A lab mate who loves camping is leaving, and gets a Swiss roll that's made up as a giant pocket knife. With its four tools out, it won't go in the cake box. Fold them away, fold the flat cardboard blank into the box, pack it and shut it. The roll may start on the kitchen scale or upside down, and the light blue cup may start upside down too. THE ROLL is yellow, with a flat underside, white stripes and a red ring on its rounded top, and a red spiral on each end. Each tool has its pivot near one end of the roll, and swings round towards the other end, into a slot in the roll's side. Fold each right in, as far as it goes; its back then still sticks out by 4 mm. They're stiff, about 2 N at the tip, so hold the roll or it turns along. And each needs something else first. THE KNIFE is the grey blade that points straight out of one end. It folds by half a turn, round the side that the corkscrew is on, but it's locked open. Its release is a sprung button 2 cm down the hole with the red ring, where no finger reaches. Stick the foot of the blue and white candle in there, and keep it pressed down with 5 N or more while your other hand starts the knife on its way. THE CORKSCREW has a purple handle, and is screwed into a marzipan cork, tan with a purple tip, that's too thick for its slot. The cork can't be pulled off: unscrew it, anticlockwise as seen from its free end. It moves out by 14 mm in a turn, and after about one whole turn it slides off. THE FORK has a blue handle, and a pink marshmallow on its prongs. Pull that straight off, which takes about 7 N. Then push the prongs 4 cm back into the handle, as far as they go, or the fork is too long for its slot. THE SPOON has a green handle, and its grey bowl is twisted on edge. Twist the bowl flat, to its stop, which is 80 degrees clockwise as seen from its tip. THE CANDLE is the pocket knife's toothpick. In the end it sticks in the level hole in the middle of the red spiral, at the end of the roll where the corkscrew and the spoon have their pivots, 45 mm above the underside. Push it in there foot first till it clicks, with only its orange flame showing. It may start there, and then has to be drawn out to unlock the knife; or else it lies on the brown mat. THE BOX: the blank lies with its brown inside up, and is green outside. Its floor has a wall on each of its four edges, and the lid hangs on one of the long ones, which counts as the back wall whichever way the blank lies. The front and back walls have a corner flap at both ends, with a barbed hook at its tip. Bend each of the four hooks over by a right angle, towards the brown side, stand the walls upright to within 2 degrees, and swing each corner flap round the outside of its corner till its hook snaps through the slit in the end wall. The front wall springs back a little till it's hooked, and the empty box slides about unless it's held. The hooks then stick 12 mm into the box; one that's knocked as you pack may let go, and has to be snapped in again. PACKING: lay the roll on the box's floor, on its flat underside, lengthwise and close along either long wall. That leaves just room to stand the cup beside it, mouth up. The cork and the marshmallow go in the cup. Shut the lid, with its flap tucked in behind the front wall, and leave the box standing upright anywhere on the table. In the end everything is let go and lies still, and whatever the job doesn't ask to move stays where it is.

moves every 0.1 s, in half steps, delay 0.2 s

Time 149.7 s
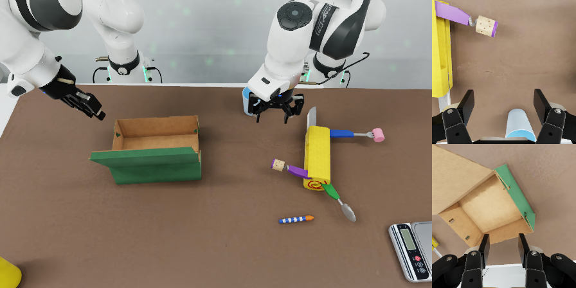C553 R421668397538592509418529550040e414585507 L540683404500600506400500506075e602588499

R501476467516524484500 L571512487494510500500
R498476465517524483500 L574512486494510500508
R500474463517526483500 L575514485493512502508
R501470459517528480500 L584516481493512502508
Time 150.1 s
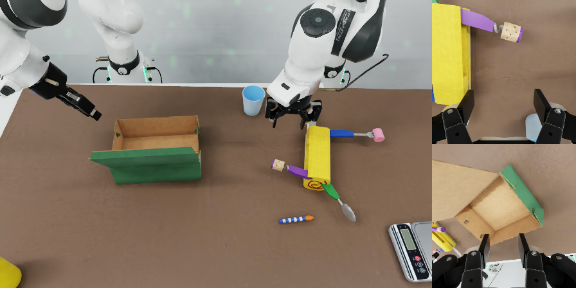C553 R421663393545589509427531560040e412586504 L551685401500600505400500509075e604588502

R500476466516524484500 L570512485493510502500
R497478463517524483500 L573514485494510500500
R499476460518526481500 L574516484494512500500
R499474455521528478500 L584518481494514500500
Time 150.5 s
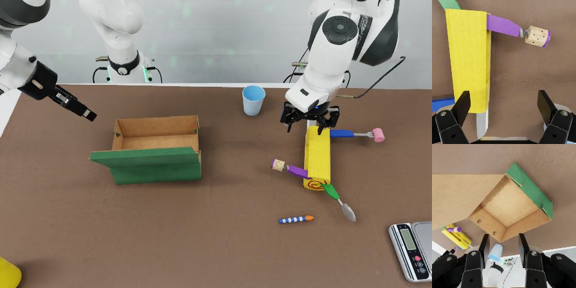C553 R421659389552585508436533569040e409586500 L563688398500600504401500512083e605587503

R498482462517522483500 L567514486494512500500
R496482449522524480500 L550530490494510500505
R495482438529528475500 L534546494493508499505
R493478424536534470500 L518560497493508499505
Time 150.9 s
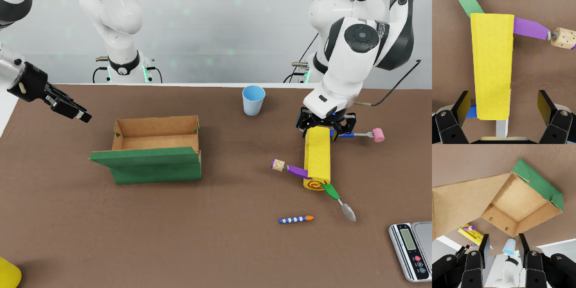C553 R421654385559580506447533578040e405588496 L573692396500600503401499516083e606587503

R491476414540534468500 L513570497496508499500
R488478409541534467500 L508552496497508497500
R488476406541534467500 L505534491498506499500
R490476406541534467500 L503516487498506499500
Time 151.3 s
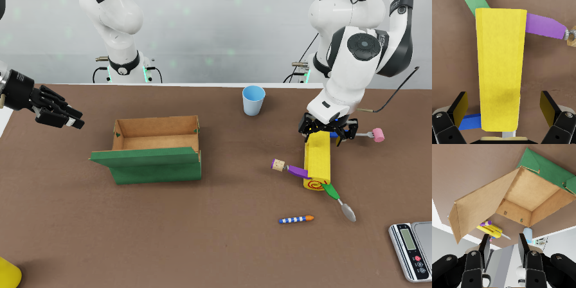C553 R421650377570572507464527589040e399591488 L576699397499600501401499516088e607587503

R489476410540532468500 L504506485497506497500
R491482433531522476500 L504502485497508497500
R505494444525518479500 L504502485497508497500
R520502454523516482500 L504502485497508497500
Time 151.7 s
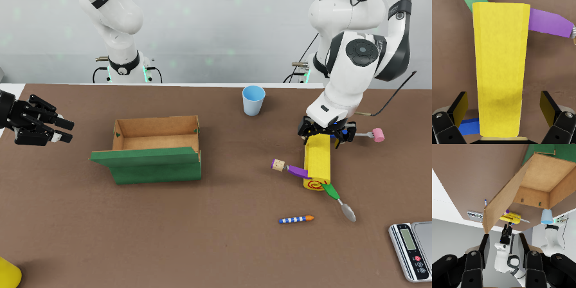C553 R420646365580559505482515597040e391597477 L576702397499600501401499516088e607587501

R529506459521516484500 L504502485497506497500
R534512469517512489500 L504502485497506497500
R532516475512508495500 L503504487497506497500
R530518480508506496500 L505504488497506497500
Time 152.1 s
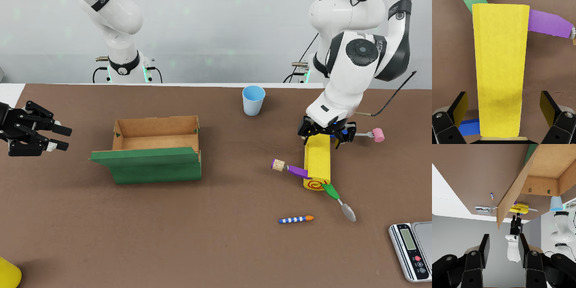C553 R421645360585552504490508599040e388601472 L576702397499600501401499517088e607587501

R527518483507506498500 L505504488498506496500
R526520485507506498500 L505504491500506497500
R526524488508506496500 L505504491500506497500
R523524491508506496500 L505504491
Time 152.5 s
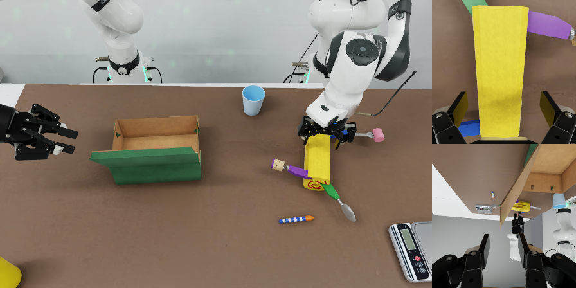C553 R424646359586551505491507599040e389602471 L576702397499600501401498517088e607587501

R518522491508506496500 L505504491
R513520490507506498500 L505504491
R511518491507506498500 L505504491
R511516491507506498500 L502502491
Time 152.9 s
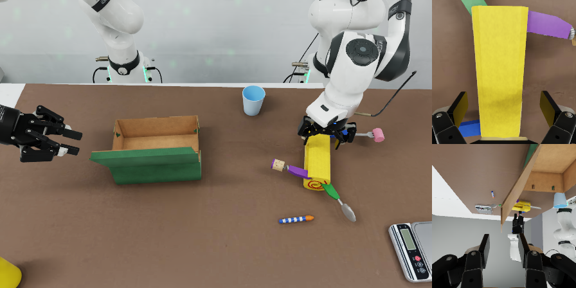C553 R426647359586551505490506599040e389601471 L576702397499600501402499518088e607587501

R511516491507506498500 L499500492
R511516491507506498500 L498500493
R511516491507506498500 L498498496
R511516491507506498500
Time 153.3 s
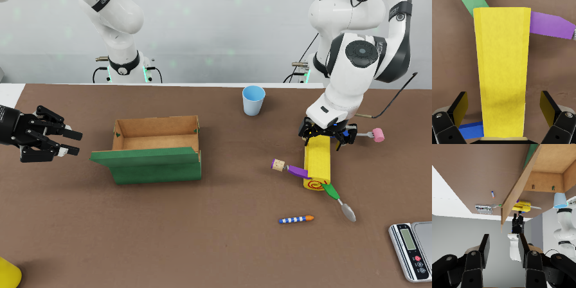C553 R426647359586551505491506599040e389602471 L577703396500600501402500519088e607587500

R509514492505504497500
R507512495
R503506497
hold
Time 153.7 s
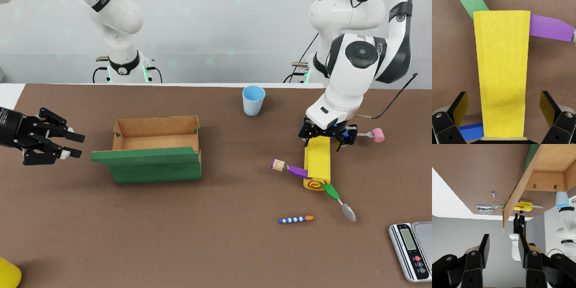C553 R427648358586550504493504600040e389602471 L577703395500600501402500520088e607588500

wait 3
R510506501 L499514502
R522512502 L499528502
R533520504 L499542502
R539524507 L500552503
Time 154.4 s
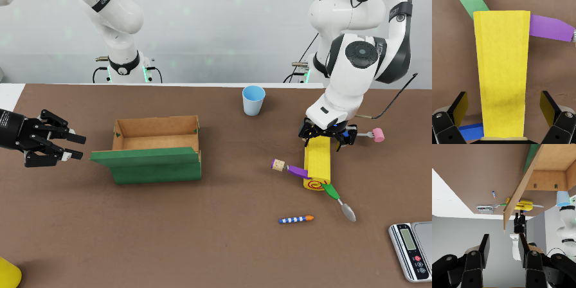C553 R428649357587550504493504600040e389602471 L577703395500600500402500520088e607588499

R542526509 L499556504
R539524512 L499556504
R527516512 L499540504
R512506513 L500526506
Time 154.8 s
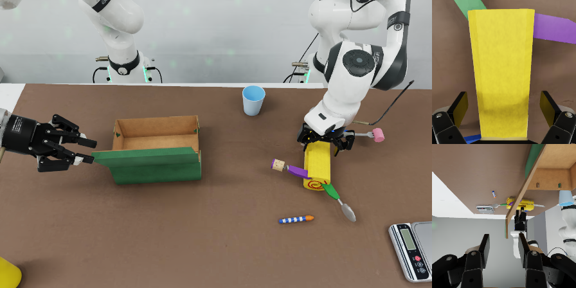C553 R434653357587549505493502600040e390602470 L577709395500600501402500521088e607588496

R503498513495500503460 L500512506
R497496513495502503460 L500504506
R495496512495500503460 L500502506
R497496513495500503476 L500502506
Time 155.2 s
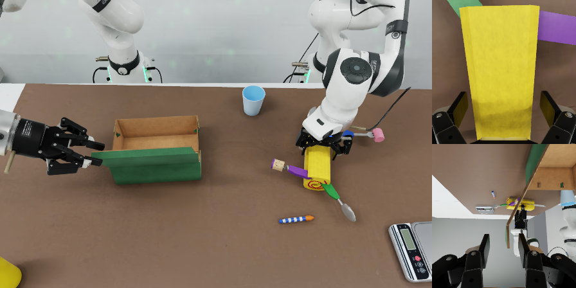C553 R437655357587549505493502600032e391602470 L577713395499600501402499521088e607589494

R496496515495500503492 L500502506
R495498512 L500502506
R495498512 L500500506
R495498512 L500498506
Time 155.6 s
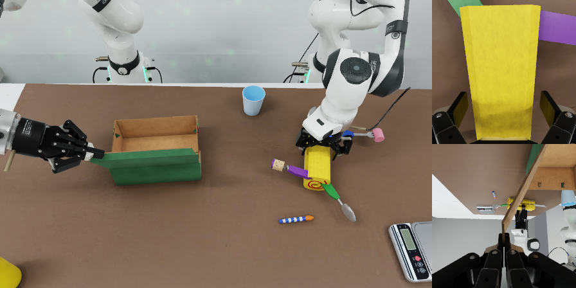C553 R437654357587549504494502600003e392601470 L577713395500600501402499520088e607589494

R495498512 L499496504
R495498512 L500496503
R494498513 L500496503
R494498510 L500496503
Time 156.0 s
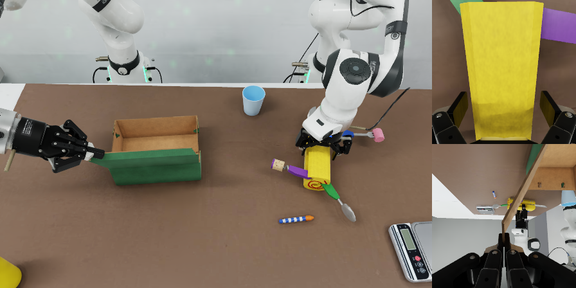C553 R437654357587549504494502600003e392601471 L577714395500600501402500520088e607589494

R494500508 L500496503498498499460
R493502505 L500494503498498499460
R495504503 L500494503498500499460
R495504503 L500494503500500500460
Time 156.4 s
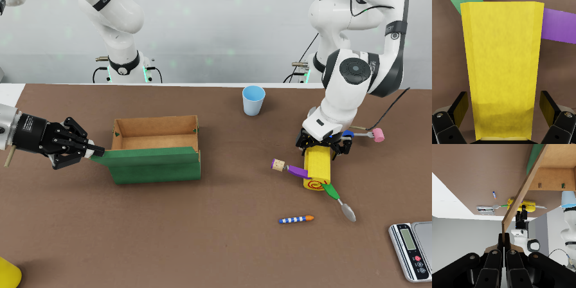C553 R437654358587550503494504600003e393600472 L577714395500600501402500519079e607589494

R496504502 L497494503500500500460
R496502502 L497494503500500500460
R496502502 L497494503500500500460
R496502502 L497494503
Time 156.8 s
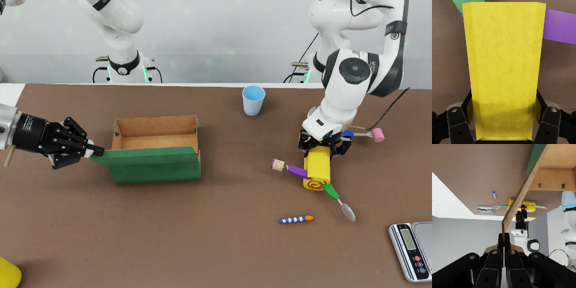C553 R436654358587550503494504600003e393600473 L577714395500600500402500519069e607589494

R496502502 L497494503
R496502502 L497494503
L497494503
L499494504
L500494503
R499502504486498498497 L500494503
R499502507470498498497 L502494501
R499502510459500496497 L502464501
R503500513453502497497 L502434501
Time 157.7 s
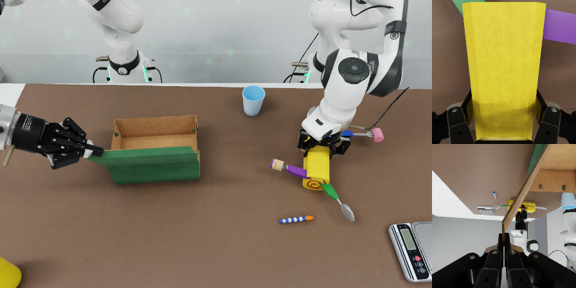C553 R436654358587550502493508599003e393599473 L577714395500600500402500519069e607589494

R504500517450504497497 L502406501
R506500518449504499497 L502384501
R509502518449504499497 L487382500499506517490
R509502518449502499497 L473390501496510533490
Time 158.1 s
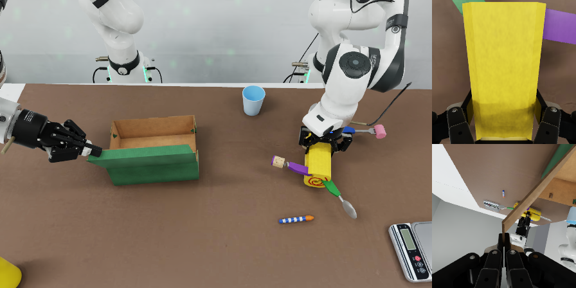C553 R435655359588547491493532595003e395595479 L577708395501600500402501519069e607588497

R508502515450502497497 L463400503494518547490
R508504515450502497497 L463408503495520553490
R508504512450502497497 L464412506495522553490
R509504511450502497497 L462412508493522555490
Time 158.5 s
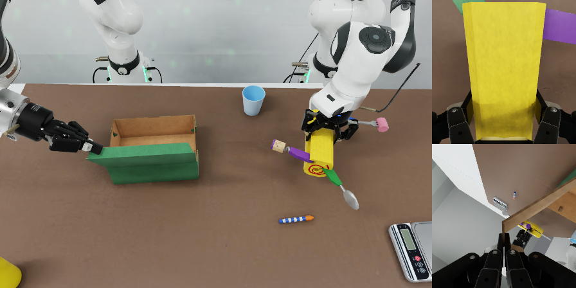C553 R435655360589541478494556583003e399591486 L573693395488599498403488522069e608587506

R511504509449502499497 L458410506492524553490
R511504509449502499497 L455408504491524555490
R512504507449502499497 L453404503488522555490
R512506507449502499497 L453400500486522557490
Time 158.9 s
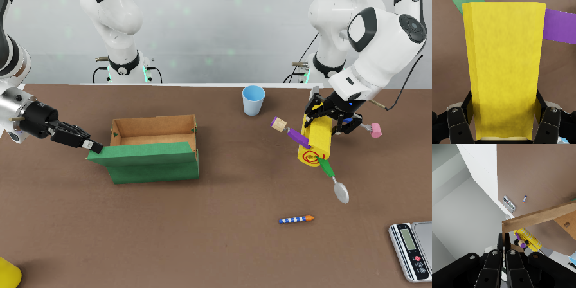C553 R434656362589532468496576565004e401590490 L569683397463593498411466531069e610586511

R512506505449502499497 L453396497486520557490
R512506505450500497497 L453394494485520558490
R512506505450500497497 L452392491482518558490
R513504506450498497497 L454392490480516559490
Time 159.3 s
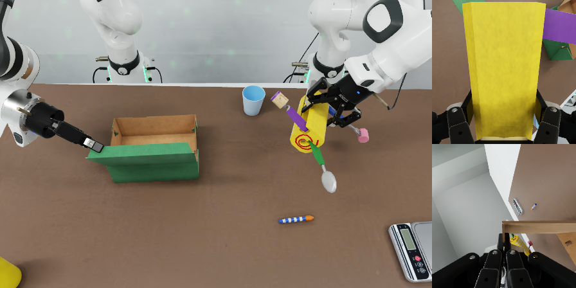C553 R434657362589521460498591542003e402589492 L563672399441581499426447540069e612586514

R513502503464498496497 L455392488478514557490
R514500502480498496497 L457390490477512559490
R514498496493498496497 L457388490477512559490
R514498496 L458388491474510559490
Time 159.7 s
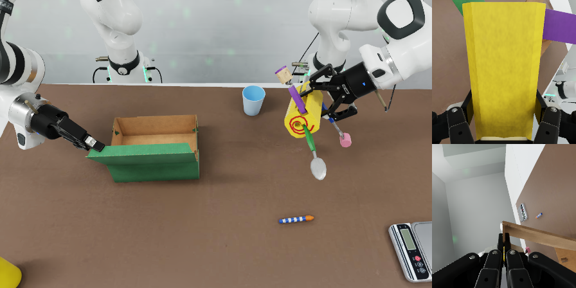C553 R434658364589511456498598520003e402589492 L557661400422563499445432549069e614586515

R514498496498496496533 L461388491474508559490
R514498496498496496533 L462390489474506559490
R514498496498496496533 L464392490474506559490
R514496493500496494521 L466394490474506559490
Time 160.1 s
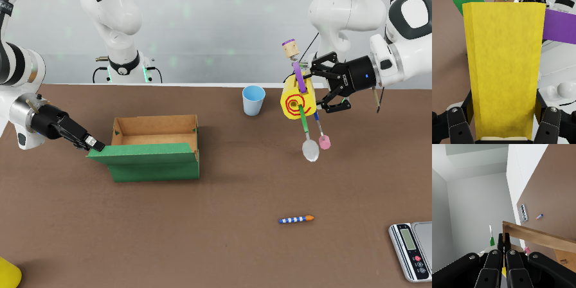C553 R434659364589511455497598518009e402589492 L550648400409541499466425557069e615586515

R490492502500496494508 L466396487474506559490
R466488513 L468396486474504559490
R444486523 L478422479478502544490
R430488533 L491448474484498531490
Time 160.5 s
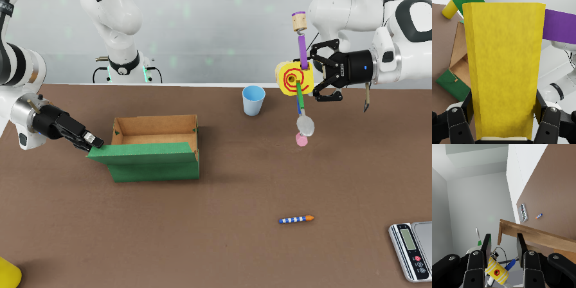C553 R434659364589510456498598517036e401589492 L544636402401516501488425565069e616586515

R476480538511492496507 L500466472489496519490
R526468537521488494507 L505470473490496515490
R572456539531486492507 L506470474491496514490
R574462533527486496500 L506470474491496514490
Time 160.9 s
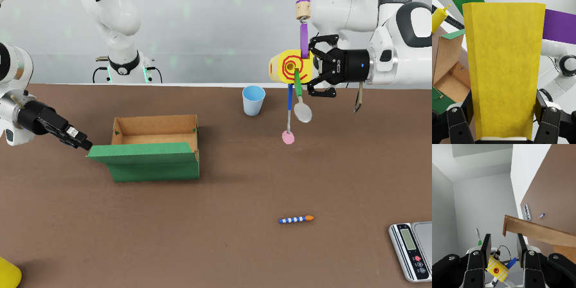C553 R425657367589506455502598517039e400589493 L542631403400506502497426568069e616586513

R580458536529488496508 L505470473491496514490
R583456535531488494508 L503470474491496514490
R587452536535488490508 L503472474491496514490
R569460529528490492500 L503472474491496514490
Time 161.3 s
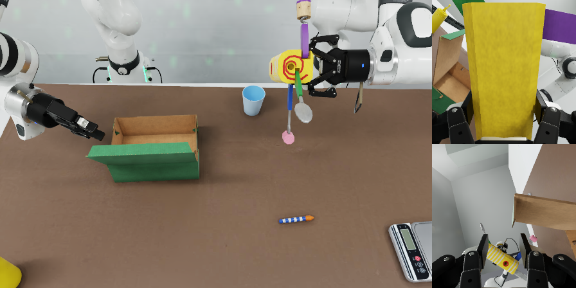C553 R434651371592507460505596529047e404587496 L542631403400506502497426568069e616586513

R572456529528490492507 L503472474491496514490
R576452527530492489507 L503472474491496514490
R585444530533490486507 L503472474491496514490
R572452524527494489500 L505476475491496511490
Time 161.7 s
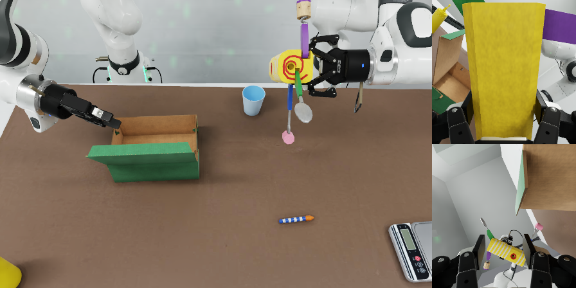C553 R444647375594508466507591541055e409586500 L542631403400505502498427568069e616586513

R573450525527494489508 L504484480495498506490
R577446526529494488508 L502490486
R585442530533492486508 L499492489
R570450525526492488500 L499492492
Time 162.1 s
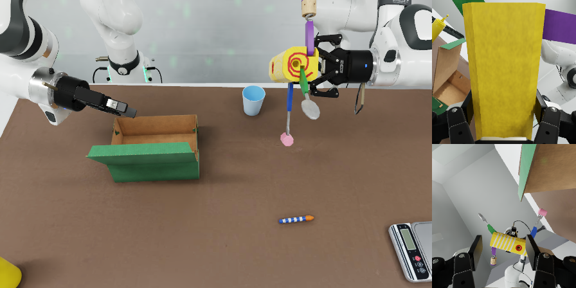C553 R454641378595508471509585553062e412586504 L543629401400501501500429570069e616586512

R575452526527492489506 L498492493
R579452527530492489506 L498492493
R589448531534492487506 L498492493
R573456525527492489500 L498492493
